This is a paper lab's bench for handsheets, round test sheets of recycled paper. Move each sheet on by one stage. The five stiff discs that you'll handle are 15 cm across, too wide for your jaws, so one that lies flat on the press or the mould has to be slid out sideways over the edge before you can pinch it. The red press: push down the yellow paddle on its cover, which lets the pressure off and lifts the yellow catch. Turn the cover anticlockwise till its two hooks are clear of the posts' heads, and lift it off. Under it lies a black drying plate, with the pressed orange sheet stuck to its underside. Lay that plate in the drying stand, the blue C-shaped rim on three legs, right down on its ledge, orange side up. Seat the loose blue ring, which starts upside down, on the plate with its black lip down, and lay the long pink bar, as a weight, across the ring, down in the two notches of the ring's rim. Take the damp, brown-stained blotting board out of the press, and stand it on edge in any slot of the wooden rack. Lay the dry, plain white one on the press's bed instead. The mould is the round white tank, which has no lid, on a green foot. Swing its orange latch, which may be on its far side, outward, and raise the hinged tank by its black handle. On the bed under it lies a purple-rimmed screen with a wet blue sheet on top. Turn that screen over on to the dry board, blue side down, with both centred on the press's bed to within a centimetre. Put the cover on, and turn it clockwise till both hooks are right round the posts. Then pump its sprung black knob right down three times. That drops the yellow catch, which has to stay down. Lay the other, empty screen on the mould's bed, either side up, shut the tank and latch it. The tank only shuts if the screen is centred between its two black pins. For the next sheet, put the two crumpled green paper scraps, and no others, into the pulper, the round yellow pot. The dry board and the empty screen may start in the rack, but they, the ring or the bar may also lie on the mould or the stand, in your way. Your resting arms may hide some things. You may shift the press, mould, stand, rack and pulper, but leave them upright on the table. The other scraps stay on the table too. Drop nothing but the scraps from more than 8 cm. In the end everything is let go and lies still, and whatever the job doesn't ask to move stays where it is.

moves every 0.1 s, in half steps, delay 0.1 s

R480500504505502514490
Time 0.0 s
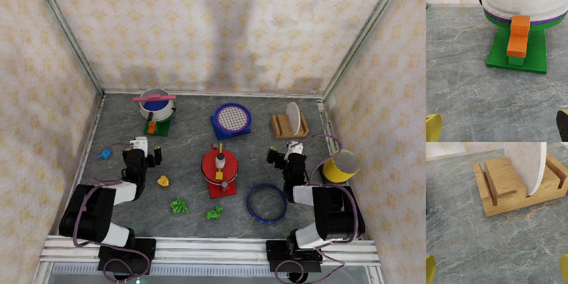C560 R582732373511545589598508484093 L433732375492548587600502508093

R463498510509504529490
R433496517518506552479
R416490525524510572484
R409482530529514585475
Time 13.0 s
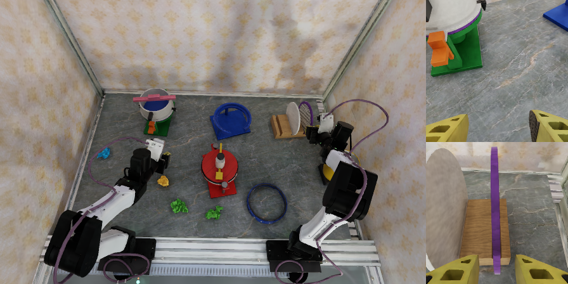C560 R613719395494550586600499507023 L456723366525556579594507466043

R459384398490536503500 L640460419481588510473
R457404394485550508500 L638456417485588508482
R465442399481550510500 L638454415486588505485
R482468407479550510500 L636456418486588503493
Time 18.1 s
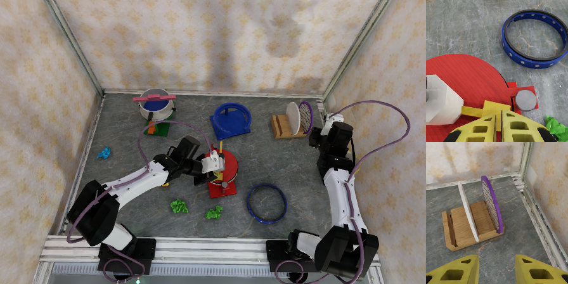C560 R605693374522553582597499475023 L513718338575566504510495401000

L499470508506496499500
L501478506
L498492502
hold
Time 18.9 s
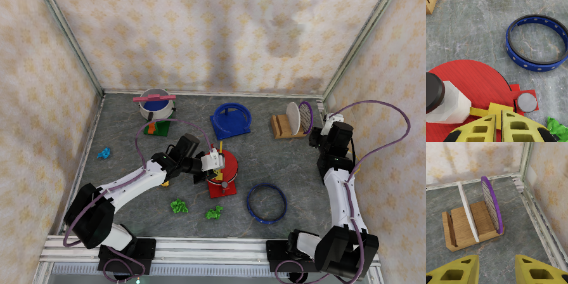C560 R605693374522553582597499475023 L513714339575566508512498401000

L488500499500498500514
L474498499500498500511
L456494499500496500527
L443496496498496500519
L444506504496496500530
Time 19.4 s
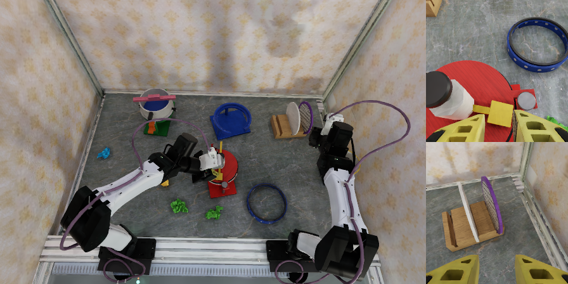C560 R605693374522553582597499475023 L510711340575565510514500401024

L454514505494498503520
L485518532494500503522
L508514559494500501512
L536522559496502500507
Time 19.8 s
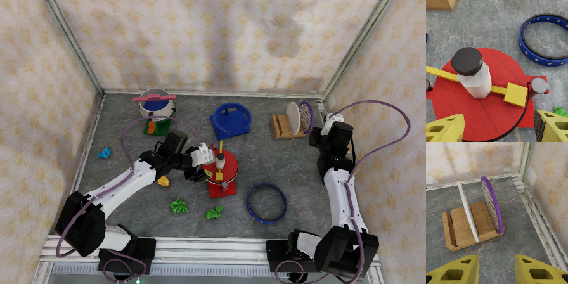C560 R605693374522553582597499475023 L504710344574566515520500402057

L551536545496504498500
L546550519496506498500
L546548515
L540538516
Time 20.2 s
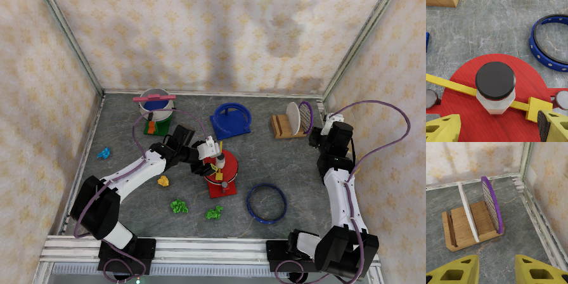C560 R605693374522553582597499475023 L509715350573567512519497402061

L532532517
L520524516
L512520515
L507520511
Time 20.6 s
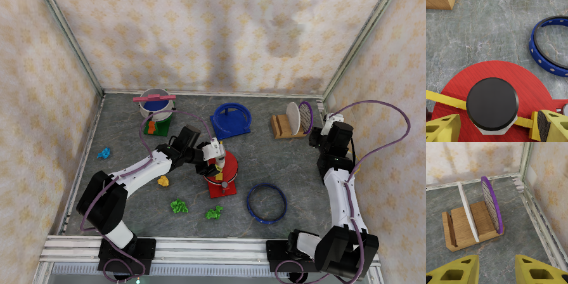C560 R605693374522553582597499475023 L513717351574566512518498402061

L505522510
L505524508
L503522506
L500516502
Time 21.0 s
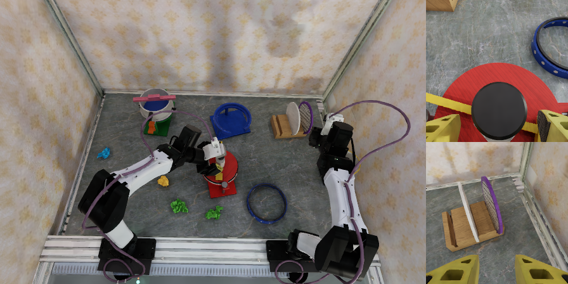C560 R605693374522553582597499475023 L514718352574566513518498402061

L498510500
L498508498
L496510496
L496510496
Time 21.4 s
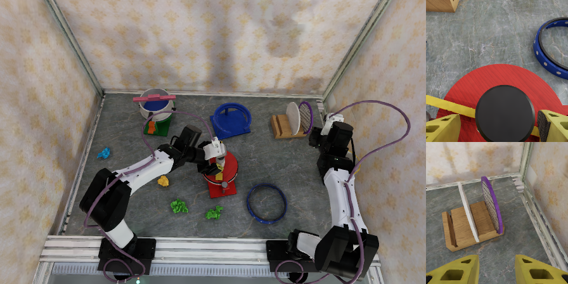C560 R605693374522553582597499475023 L515719353575565513518499402061

L496508496
L498504498
hold
hold
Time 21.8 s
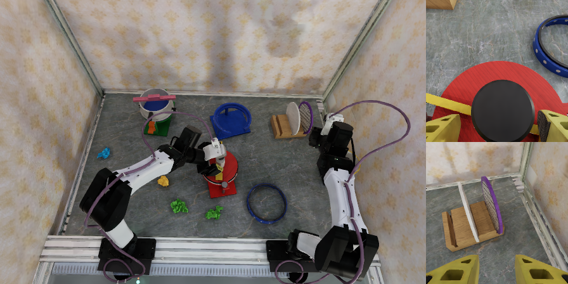C560 R605693374522553582597499475023 L514720352574566513518498402061

hold
L498502500500500500460
L498500500500500500460
L500502498500500500472
L500500498500500500482
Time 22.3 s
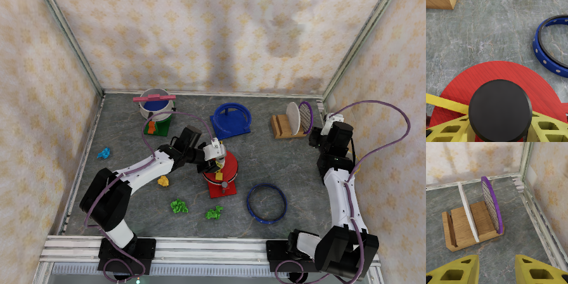C560 R605693374522553582597499475023 L514720352574566513518498402034

L500500498500500500482
L498500500500500500482
L500498500500498500490
L500496500500496500490
L500492500500488500490
L500490502500482500490
L498490500500474502490
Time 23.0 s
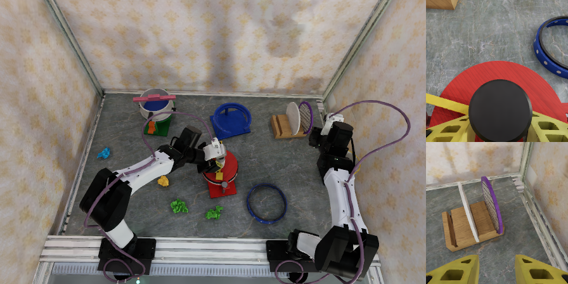C560 R605693374522553582597499475023 L515720353574565514520498402034

L498490500500468502490
L496488500500464500490
L494488505500462500490
L491488507500460500490
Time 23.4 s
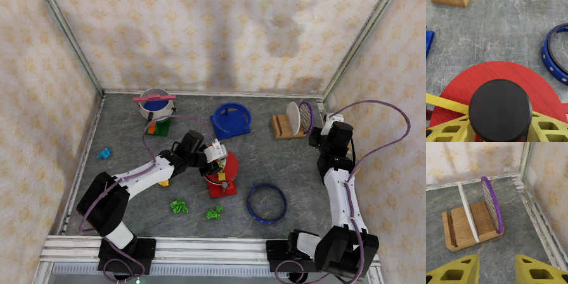C560 R605693374522553582597499475023 L515720352572565523532498405034

L489488509500458500490
L489486509500460500490
L487486509500462500490
L485486512500472500490
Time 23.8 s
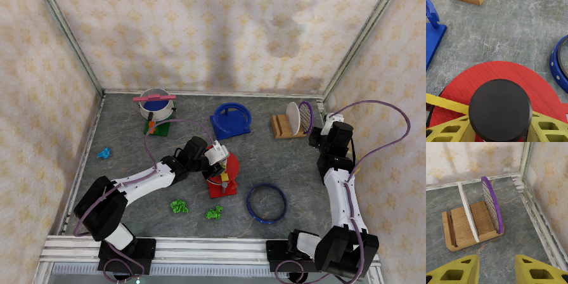C560 R605693374522553582597499475023 L516720352568565533545498411034

L483486512500478502490
L483486510500484502490
L485486508500488502490
L485486508500488502490
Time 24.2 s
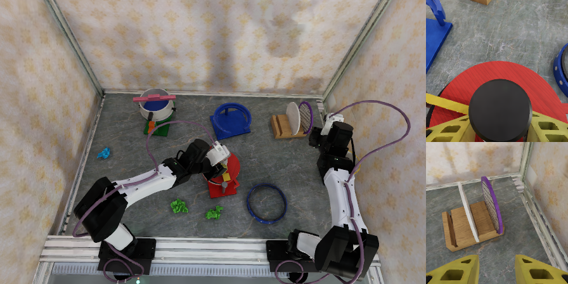C560 R605693374522553582597499475023 L517720352566565537550498414034

L484486506500490502490
L486488503500492502490
L490488503
L496490502
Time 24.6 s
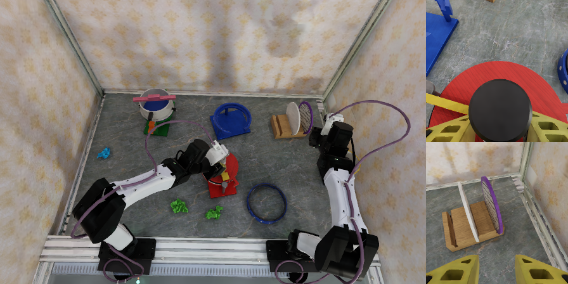C560 R605693374522553582597499475023 L515719352564567539554498416034

L502490502
L504490502
L504490502
L504490502
L504490502
L504492504
L504492504
L504492504
L504492504
L504492504
L504492504
L504492504
L504492504
L504492504
L504492504
L504492502
L506492501
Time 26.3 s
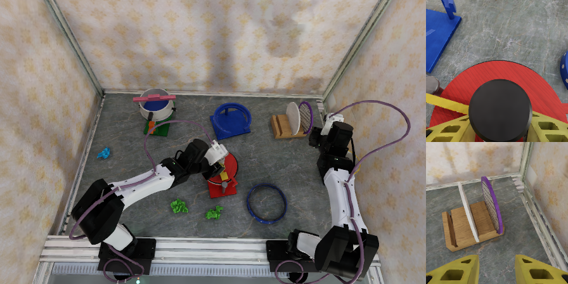C560 R605693374522553582597499475023 L514719352562567540555498417034

L506492501
L506486499
L504480500
L502468496
L501458494
L499436494
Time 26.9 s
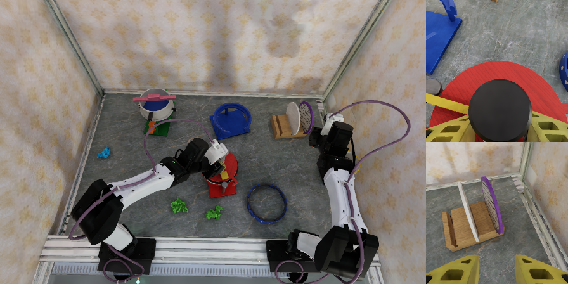C560 R605693374522553582597499475023 L514717353562567540555498417034

L501420494
L499424494
L497440492
L495474488
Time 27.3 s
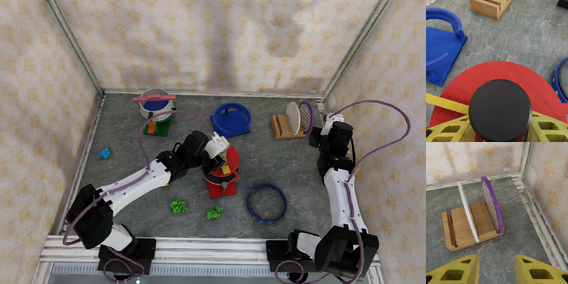C560 R605693374522553582597499475023 L515705353564565541555499416034

L495498488
L495508490
L497504492
L502498496
